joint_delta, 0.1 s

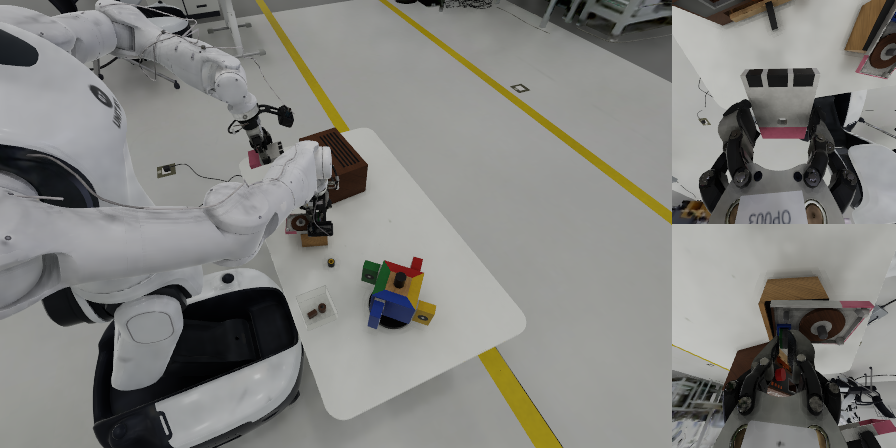R joints -27 -96 -3 -40 154 17 -61, 474 51 102, 7 12 -99, -94 34 -3, 11. L joints 31 -26 -9 -110 9 35 -62, 390 275 201, 20 -3 -98, -15 -99 0, 73. Camera 281 -559 865, 24 57 -78, 92 -39 0

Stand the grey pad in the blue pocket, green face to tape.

R497496498506498502504494 L500500500500500500500493
